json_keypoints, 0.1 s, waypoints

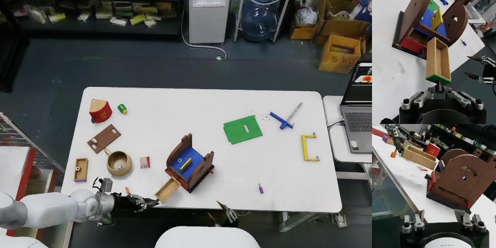R 335 -92 49, 76 58 -31, 65 -59 49, 61. L 343 140 83, 16 -80 -58, -56 -56 61, 17. Camera 48 -13 1338, 46 3 -89, 3 -100 -2
{"right": {"points": [243.8, -161.6, 85.4, 308.5, -68.4, 28.9, 360.9, -116.2, 68.4]}, "left": {"points": [323.5, 235.9, 152.1, 332.5, 129.8, 93.7, 353.1, 150.3, 71.3]}}

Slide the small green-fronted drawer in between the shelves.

{"right": {"points": [243.8, -161.3, 85.4, 308.1, -67.6, 28.7, 361.6, -116.8, 68.7]}, "left": {"points": [325.9, 228.5, 144.6, 336.6, 125.8, 82.7, 346.7, 136.8, 69.4]}}
